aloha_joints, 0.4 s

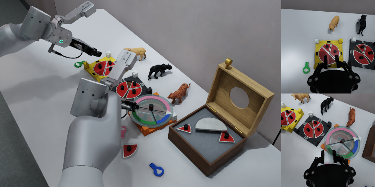R joints 46 31 -60 -101 82 46 -40, 511 -21 91, 61 36 -71, 50 -86 -1, 23. L joints -20 23 15 -104 -73 58 60, 548 243 106, 71 6 -70, 13 -99 4, 22. Camera 203 -529 717, 41 58 -70, 82 -57 0
[-0.348, 0.393, 0.256, -1.810, -1.274, 1.012, 1.045, 0.31, 0.801, 0.538, -1.055, -1.767, 1.431, 0.807, -0.707, 0.33]

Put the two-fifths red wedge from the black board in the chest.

[-0.336, 0.567, 0.285, -1.891, -1.417, 1.002, 1.013, 0.32, 0.876, 0.351, -1.129, -1.544, 1.345, 0.781, -0.628, 0.34]
